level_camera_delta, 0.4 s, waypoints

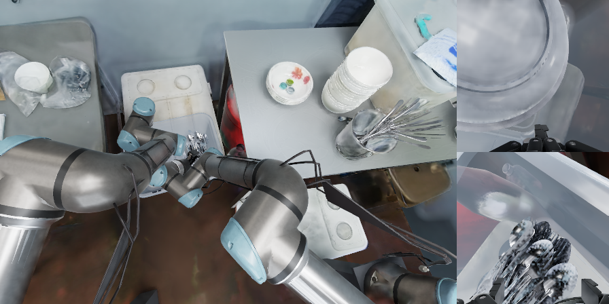R -38 1044 313, 36 85 39, -42 52 -74, 88. L -282 1052 388, -23 96 -16, -78 -28 -57, 0. Camera 701, 11 93 34, 99 -11 0

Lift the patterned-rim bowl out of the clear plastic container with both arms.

R500512499500500500499 L501510499500500500499
